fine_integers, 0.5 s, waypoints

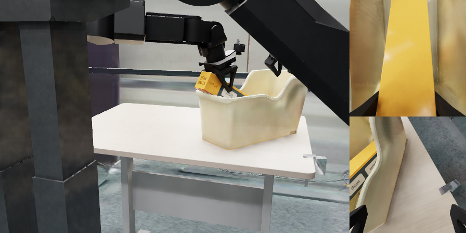R 468 -325 214, 67 -2 -74, -36 -88 -31, 89. L 551 -127 169, 25 -22 -94, -65 -76 1, 48. Camera -462 -315 342, 92 31 -25, 32 -95 0
46796,-32538,21364,-26953,6975,-10529,8931,55095,-12746,16938,27945,-10319,4818,4796

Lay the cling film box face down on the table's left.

46793,-32542,21361,-26933,6999,-10552,9033,51142,-8974,29116,25188,-8430,11171,347
